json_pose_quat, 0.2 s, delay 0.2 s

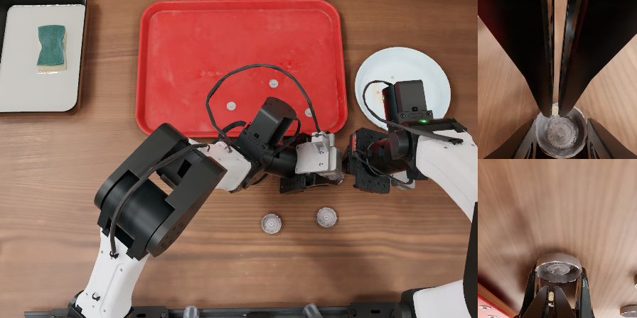R 268 -161 38, 9 41 -91, -99 13 -4, 5. L 267 -142 13, -10 -86 -50, -99 10 1, 35. Camera 17 29 913, 30 0 -95, -2 -100 0
{"right": {"position": [0.268, -0.161, 0.038], "rotation": [0.175, -0.649, 0.730, 0.126], "gripper": 0.005}, "left": {"position": [0.267, -0.142, 0.013], "rotation": [0.376, 0.582, -0.641, 0.331], "gripper": 0.035}}

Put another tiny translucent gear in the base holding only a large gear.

{"right": {"position": [0.269, -0.160, 0.026], "rotation": [0.166, -0.647, 0.731, 0.136], "gripper": 0.000}, "left": {"rotation": [0.376, 0.581, -0.641, 0.331], "gripper": 0.030}}
